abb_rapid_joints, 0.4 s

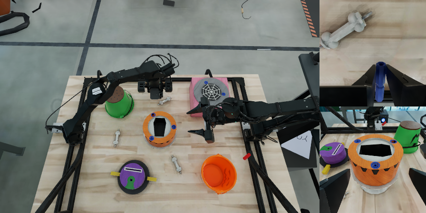R joints -1 58 36 -4 -1 0, 6 -113 226, 2 90 -43, 100 -2 0, 79. L joints 31 140 123 -68 -7 121, 265 41 53, 14 0 -99, 1 100 0, 13. Camera -254 5 919, 44 1 -90, -1 -100 -2
T_ROB_R: MoveAbsJ [-0.7,58.1,36.4,-4.0,-0.6,0.2], vmax, fine, tool0;
T_ROB_R: g_MoveTo 78.7;
T_ROB_L: MoveAbsJ [30.7,140.1,122.8,-68.3,-6.6,120.7], vmax, fine, tool0;
T_ROB_L: g_MoveTo 12.7;

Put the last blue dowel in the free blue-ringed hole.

T_ROB_R: g_MoveTo 79.4;
T_ROB_L: MoveAbsJ [29.8,133.1,115.3,-61.5,-4.8,111.2], vmax, fine, tool0;
T_ROB_L: g_MoveTo 0.0;
